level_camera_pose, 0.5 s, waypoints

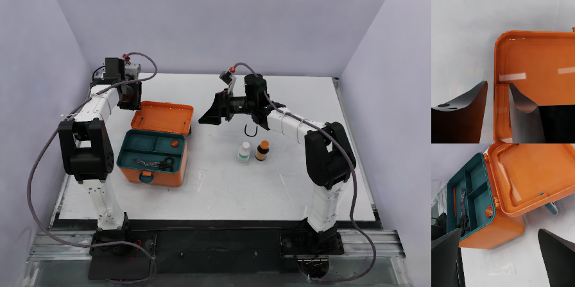R -9 746 572, -95 25 17, 29 60 74, 85. L -277 809 658, 10 81 58, 99 -6 -9, 24. Camera 940, 3 85 52, 100 -3 0
R498686393405525517529560574085 L431702415510581558599494491024

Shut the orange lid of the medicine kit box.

R494708405403515520523584550086 L431685386510572569599496489000
